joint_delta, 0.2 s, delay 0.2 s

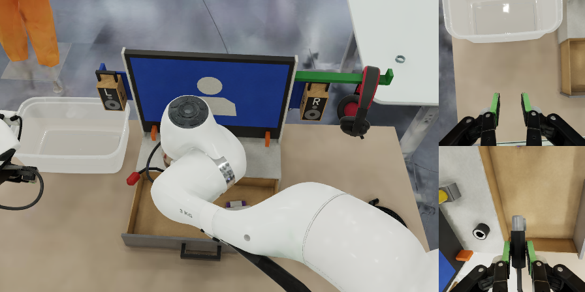R joints 37 17 6 -99 -3 130 144, 526 67 170, 22 15 -96, -97 16 -19, 21. L joints -47 -47 35 -142 37 121 -25, 455 390 261, 39 -1 -92, -4 -100 -1, 31. Camera 24 -54 1009, 58 2 -82, 3 -100 0

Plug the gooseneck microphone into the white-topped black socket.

R416484552420720673321479 L500500500500500500500499
